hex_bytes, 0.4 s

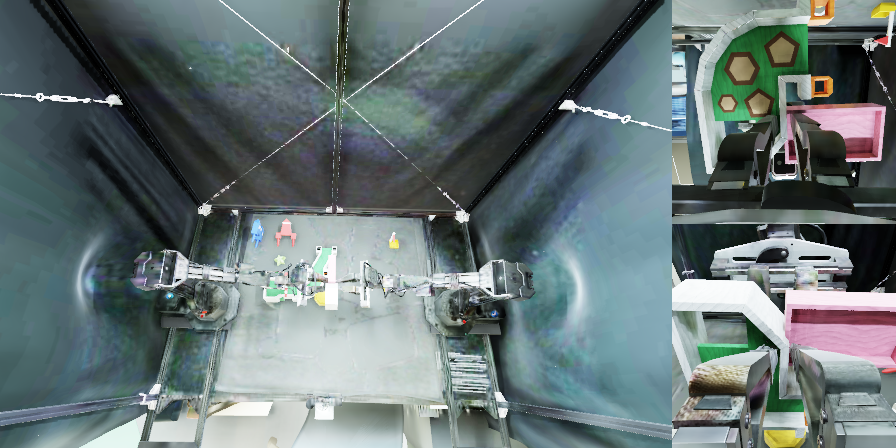R 29 1008 269, -98 19 3, 3 0 100, 8. L -7 1007 269, 98 22 -1, 1 0 100, 10. Camera 1226, 2 90 45, 100 -2 0

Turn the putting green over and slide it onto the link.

7F87F88037FD7F5807FFF80B8157B58008008009A7
